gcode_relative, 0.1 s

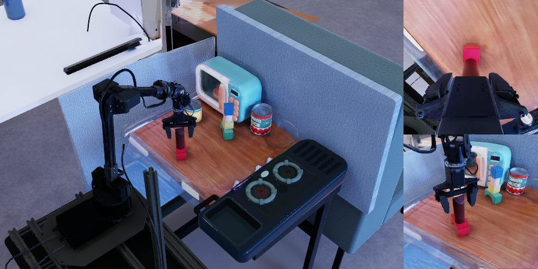R 285 71 90, 0 0 -100, 82 -58 0, 55. Camera -359 -791 1058, 48 56 -67, 76 -65 -1

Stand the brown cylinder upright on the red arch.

G91 G1 X1.2 Y0.2 Z3.3 A0.1 B-0.3 C-0.5 S56.0
